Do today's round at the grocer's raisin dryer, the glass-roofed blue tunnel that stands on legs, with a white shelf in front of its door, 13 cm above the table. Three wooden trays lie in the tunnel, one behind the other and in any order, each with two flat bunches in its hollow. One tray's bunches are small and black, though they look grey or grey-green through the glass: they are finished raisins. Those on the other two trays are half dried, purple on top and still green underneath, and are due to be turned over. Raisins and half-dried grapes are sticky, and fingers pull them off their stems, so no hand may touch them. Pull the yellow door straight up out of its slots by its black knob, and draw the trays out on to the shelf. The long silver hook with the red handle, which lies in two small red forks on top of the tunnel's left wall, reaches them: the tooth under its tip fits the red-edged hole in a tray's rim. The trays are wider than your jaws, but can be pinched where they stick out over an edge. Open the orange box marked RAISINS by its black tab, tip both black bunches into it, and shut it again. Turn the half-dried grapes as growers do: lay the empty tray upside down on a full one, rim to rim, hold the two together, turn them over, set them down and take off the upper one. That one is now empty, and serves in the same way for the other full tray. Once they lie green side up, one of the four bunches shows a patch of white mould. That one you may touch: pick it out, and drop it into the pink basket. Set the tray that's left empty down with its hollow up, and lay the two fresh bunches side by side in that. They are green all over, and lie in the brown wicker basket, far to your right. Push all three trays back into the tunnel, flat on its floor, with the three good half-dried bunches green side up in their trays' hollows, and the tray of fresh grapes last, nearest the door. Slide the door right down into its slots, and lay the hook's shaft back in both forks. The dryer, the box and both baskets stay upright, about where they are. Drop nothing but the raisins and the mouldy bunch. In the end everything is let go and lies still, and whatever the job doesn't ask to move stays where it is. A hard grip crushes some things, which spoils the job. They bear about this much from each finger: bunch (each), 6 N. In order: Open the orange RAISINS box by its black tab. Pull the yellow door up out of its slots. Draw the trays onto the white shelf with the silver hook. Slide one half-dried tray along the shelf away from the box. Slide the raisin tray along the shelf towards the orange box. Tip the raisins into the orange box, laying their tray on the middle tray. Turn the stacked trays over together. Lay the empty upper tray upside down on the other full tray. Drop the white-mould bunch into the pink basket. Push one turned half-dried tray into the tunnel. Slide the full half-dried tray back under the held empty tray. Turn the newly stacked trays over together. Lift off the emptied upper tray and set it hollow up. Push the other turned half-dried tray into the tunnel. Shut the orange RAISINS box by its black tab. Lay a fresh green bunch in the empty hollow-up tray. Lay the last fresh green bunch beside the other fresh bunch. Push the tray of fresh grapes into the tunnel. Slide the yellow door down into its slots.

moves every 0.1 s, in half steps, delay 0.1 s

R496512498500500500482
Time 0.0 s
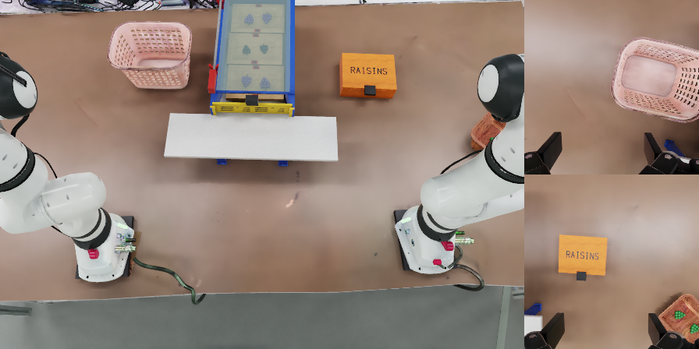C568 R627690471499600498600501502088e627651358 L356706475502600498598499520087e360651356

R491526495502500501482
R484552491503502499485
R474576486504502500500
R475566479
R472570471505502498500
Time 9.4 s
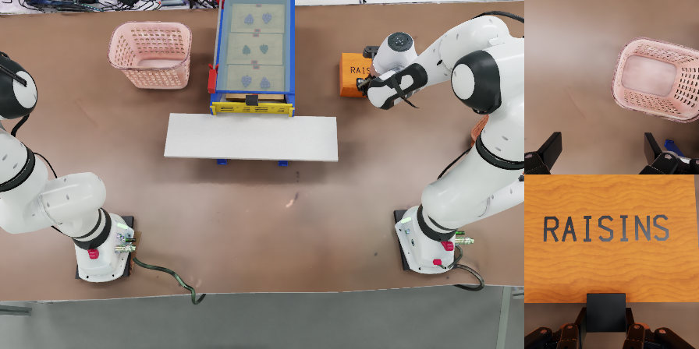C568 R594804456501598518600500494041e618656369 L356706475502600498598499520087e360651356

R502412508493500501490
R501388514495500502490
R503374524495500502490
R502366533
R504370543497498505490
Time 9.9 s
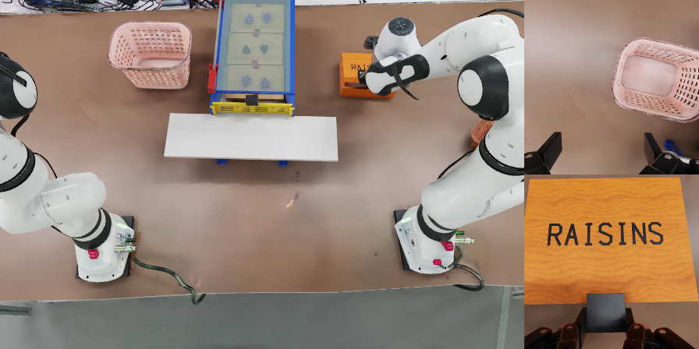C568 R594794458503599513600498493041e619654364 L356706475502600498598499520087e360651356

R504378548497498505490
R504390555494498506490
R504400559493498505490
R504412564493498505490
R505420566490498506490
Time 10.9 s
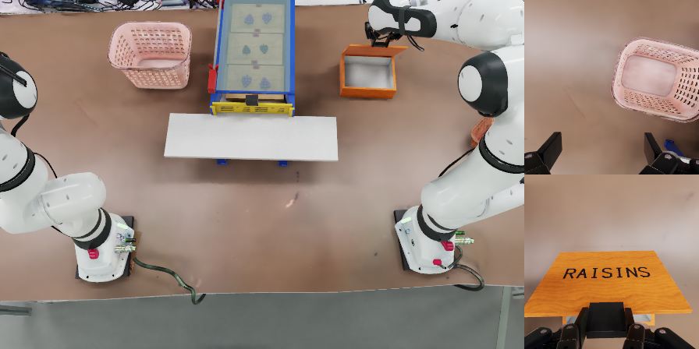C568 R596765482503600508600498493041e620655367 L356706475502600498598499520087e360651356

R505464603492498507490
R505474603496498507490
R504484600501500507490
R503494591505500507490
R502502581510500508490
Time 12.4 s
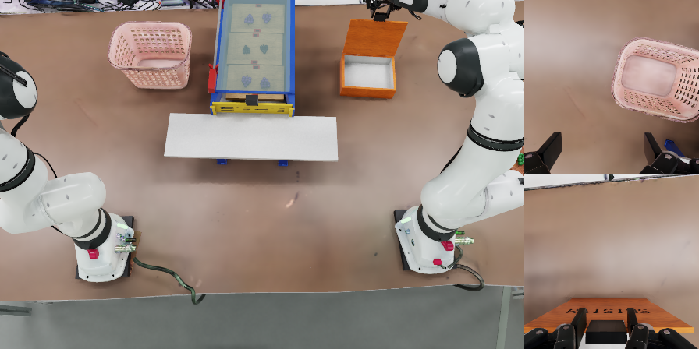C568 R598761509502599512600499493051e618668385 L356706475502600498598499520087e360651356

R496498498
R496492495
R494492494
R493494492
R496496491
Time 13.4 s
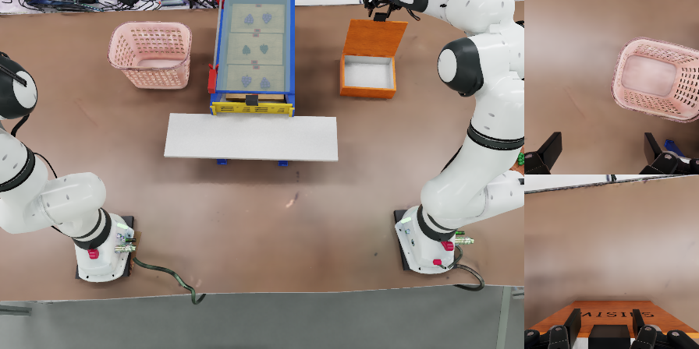C568 R597762509500599512600501493058e619668385 L356706475502600498598499520087e360651356

R500464463
R499452447
R493446430501498498513
R488444418501498498513
R468460412504500497510
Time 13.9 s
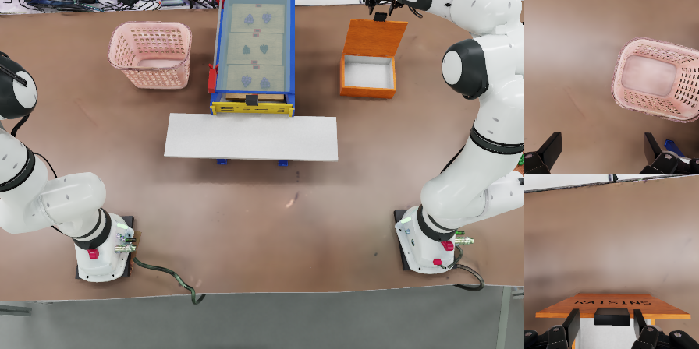C568 R596755505500599512600501494065e619664381 L356706475502600498598499520087e360651356

R453476411505500498500
R437494415508502498500
R428506424513504498500
R431512435514504499500
R433514439515504497500
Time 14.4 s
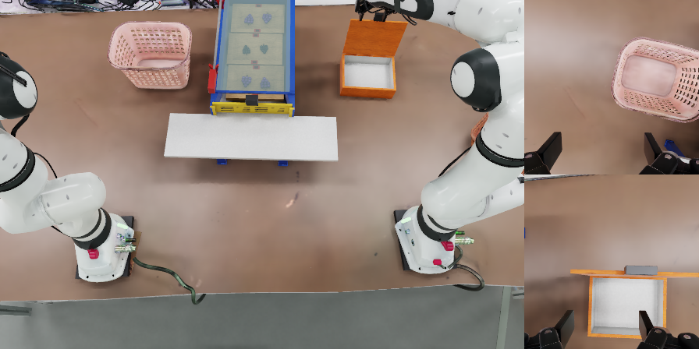C568 R585750492499599513600502496071e618657370 L356706475502600498598499520087e360651356

R437512440516504495500
R436510442517504493500
R453508456516504495500
R451506455516502495500
R450506454516502495500
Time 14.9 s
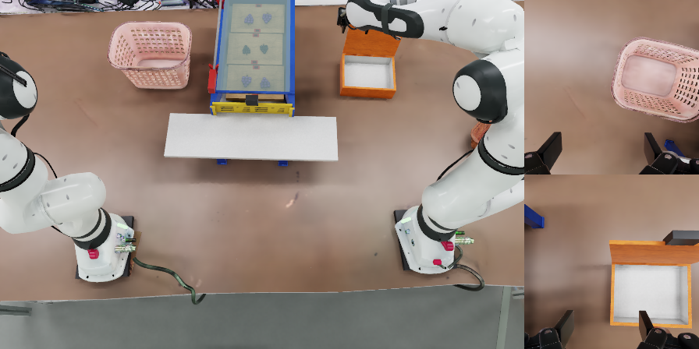C568 R570753482499598518600502496071e615654363 L356706475502600498598499520087e360651356

R441506450518502496500
R451504460515504497500
R448504458515504497500
R446504457517502498500
R437506452517502498500
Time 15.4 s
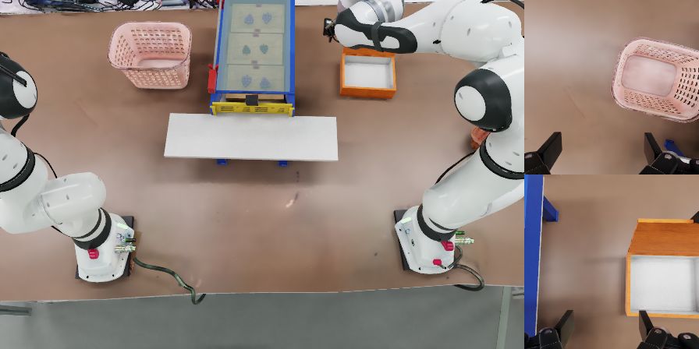C568 R559754474500597522600501496071e614652359 L356706475502600498598499520087e360651356

R450504462514502499500
R446504457516502500500
R443504458516502500500
R435506453519502499500
R446504461516502500500
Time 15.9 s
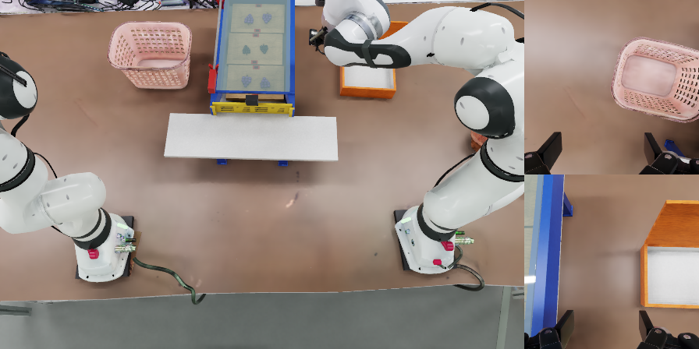C568 R548755466501596527600500496071e612652356 L356706475502600498598499520087e360651356

R442504459516502500500
R441502458515500501500
R432504454518500501500
R445502463515500501500
R442504459515500501500
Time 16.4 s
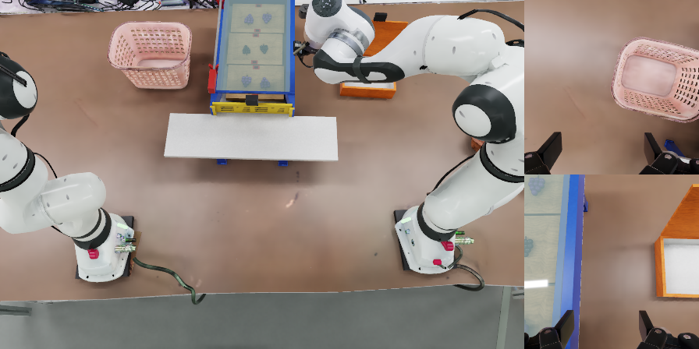C568 R535756458502595533600499496071e609652354 L356706475502600498598499520087e360651356

R438504459515500501500
R426506455517500502500
R440508463514500503500
R434512462512500502500
R432514463512500502500
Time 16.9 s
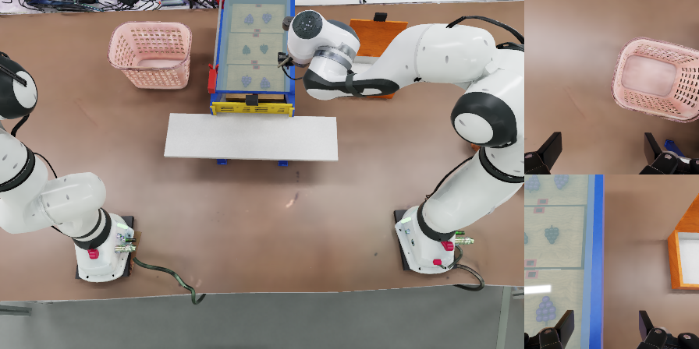C568 R524756450502592538600499496071e607652352 L356706475502600498598499520087e360651356

R423516458513500500500
R433512468511500501500
R429510468511502501500
R426510469513502500500
R417510464514502499500
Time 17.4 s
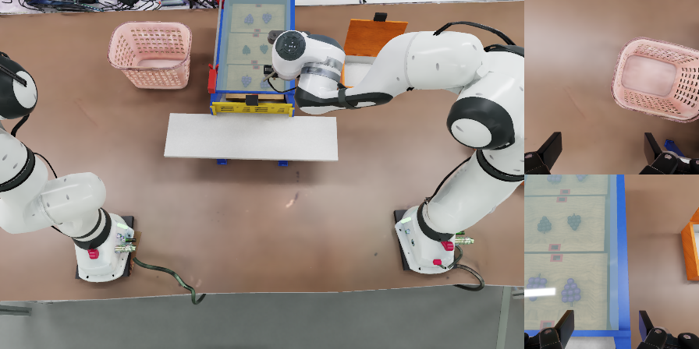C568 R513758441501591543600500497071e604652352 L356706475502600498598499520087e360651356

R429510471512502500500
R426510469512502500500
R423508470513502500500
R420508468513502500500
R416502454513500500500
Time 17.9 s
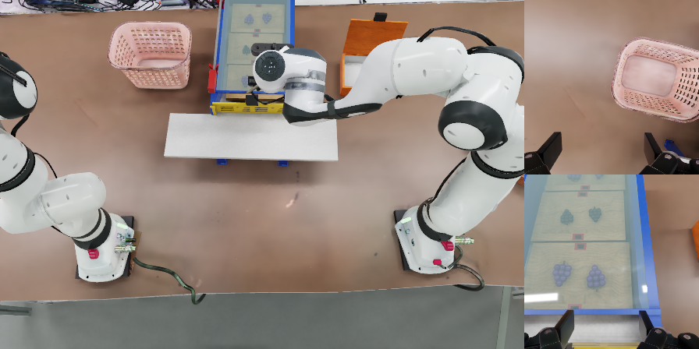C568 R501759434501588547600500497071e599654353 L356706475502600498598499520087e360651356

R420496450514500499500
R429490450514500499500
R442476448515500501500
R453466445515500501500
R469464453513502500500
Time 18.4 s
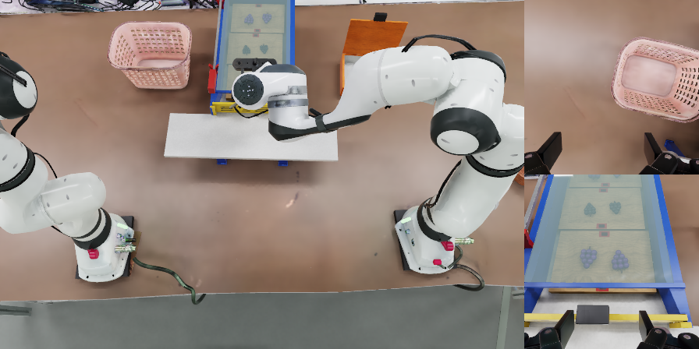C568 R490757423502585552600500498071e594656352 L356706475502600498598499520087e360651356

R481462460513502500500
R491470479511502501500
R495480493511500501500
R497488501508500502500
R499494502508500502500
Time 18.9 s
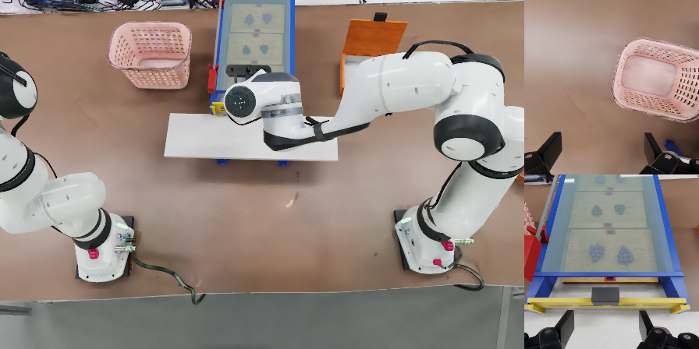C568 R487752416502584555600499497071e593656349 L356706475502600498598499520087e360651356

R499496502508500502500
R499496502508500502500
hold
hold
hold
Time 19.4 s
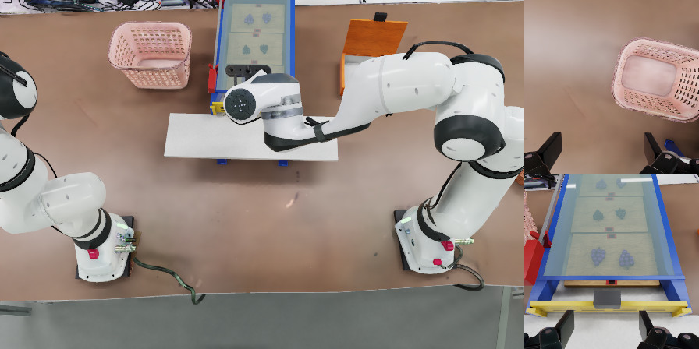C568 R486752417501582557600500497071e593656349 L356706475502600498598499520087e360651356

hold
R504500502
hold
hold
hold
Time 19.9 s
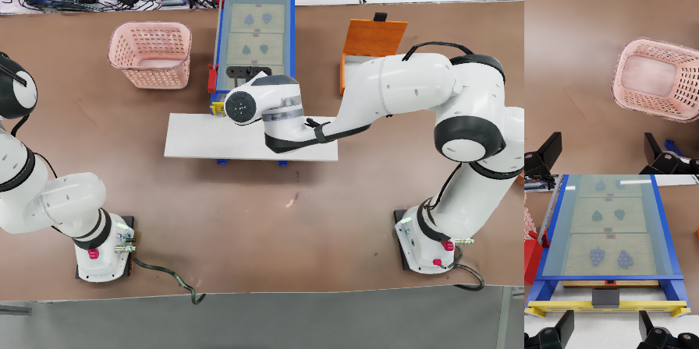C568 R487752417502582558600500497071e593655348 L356706475502600498598499520087e360651356

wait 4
R495508504
R497516510
R496532520
R494546528
R490556531497502501500
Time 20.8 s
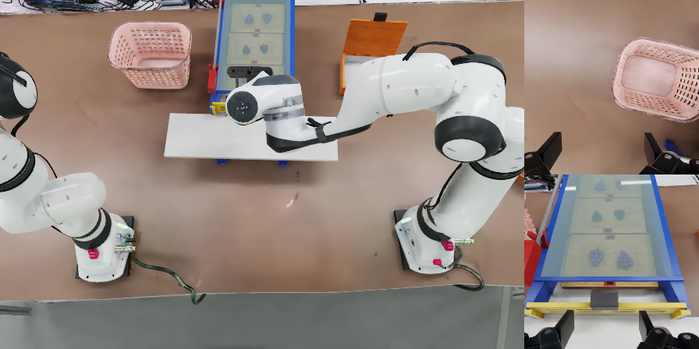C568 R487753418501581558600500497071e593656349 L356706475502600498598499520087e360651356

R487560532
R487556532
R485550533
R484542530
R482536529
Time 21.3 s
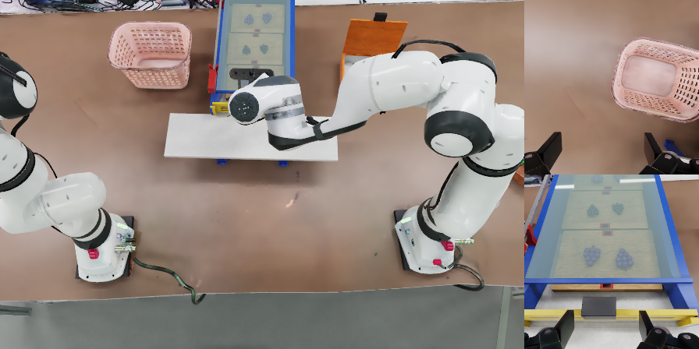C568 R488762422502582557600500497071e591658352 L356706475502600498598499520087e360651356

R481524522
R481516517
R481510515
R482506513
R482506513499500502460
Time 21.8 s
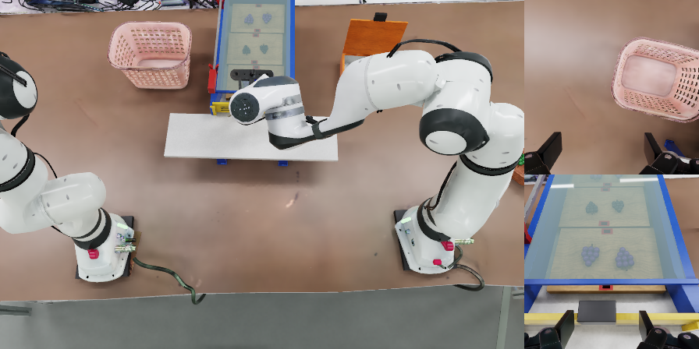C568 R488765424502582557600500497071e589659353 L356706475502600498598499520087e360651356

R482508513499500502460
R483508511499500502460
R487508507500500500460
R492506502498500499460
R498504499498502499460
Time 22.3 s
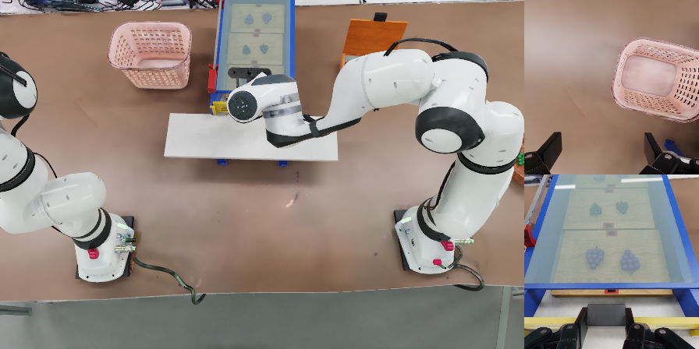C568 R486765426501582557600501497041e588660355 L356706475502600498598499520087e360651356

R500504500498502499460
R501504498498502499460
R501504498
R501504498
R503504499
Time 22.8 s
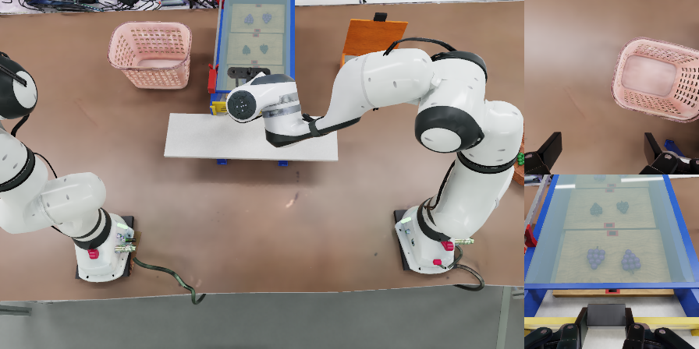C568 R486765426501582557600501497041e588660355 L356706475502600498598499520087e360651356

R503504499
R503504499
R503504499
R504496500
R504490500
R505474498
R505458498
R505436498
R504416500
R504396500
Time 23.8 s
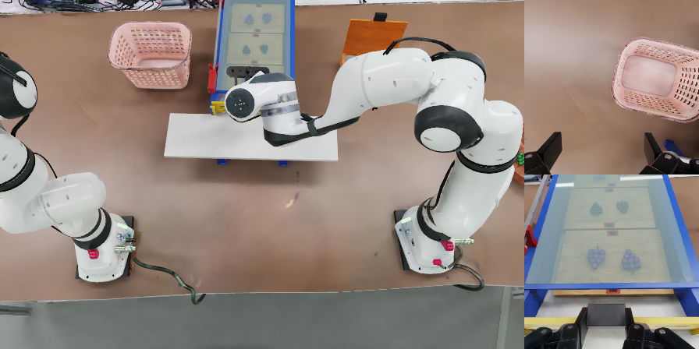C568 R485764426502583556600500496041e588660355 L356706475502600498598499520087e360651356

R505380498
R506384497
R507394495
R508420490
R510444490
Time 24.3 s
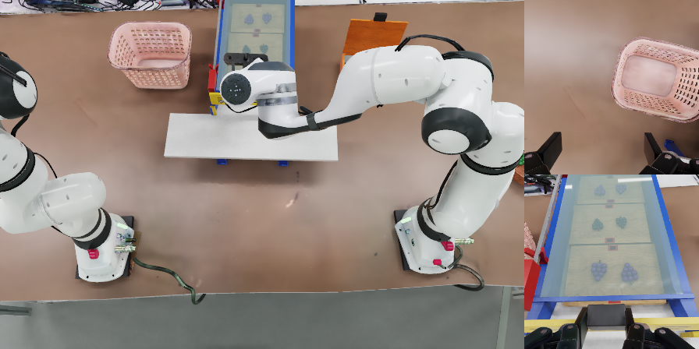C568 R484751427502582557600501495041e590658353 L356706475502600498598499520087e360651356

R516464488
R518472487
R518472487
R517474489
R516478491
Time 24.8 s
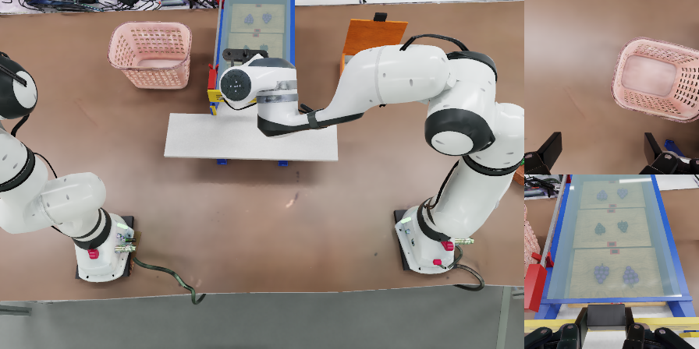C568 R484747427502583556600501495041e591658352 L356706475502600498598499520087e360651356

R513488493
R510500494
R506506497
R503508499
R497506501
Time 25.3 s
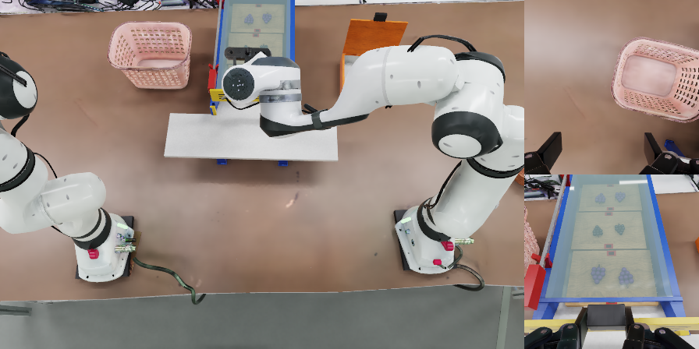C568 R487745425502582557600500496041e593656350 L356706475502600498598499520087e360651356

R496502503
R494500503
R494500503
R494500503
R494500503
R494500503
R494500503
R494500503
R494500503
R496500503
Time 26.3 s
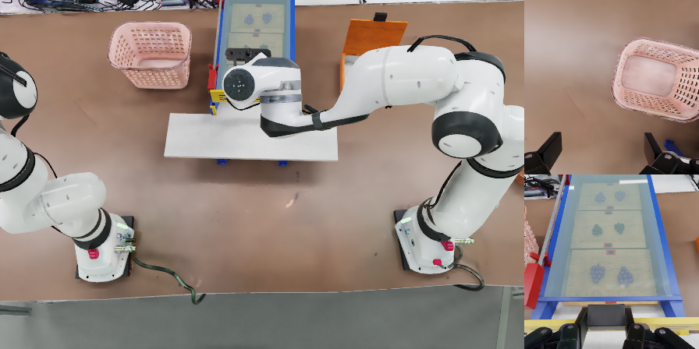C568 R487745425502582557600500496041e593656350 L356706475502600498598499520087e360651356

R496500503
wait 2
R498500487497500501490
R497502476493500501490
R498504444484500500490
R499504418475498500490
R503498428479496497490
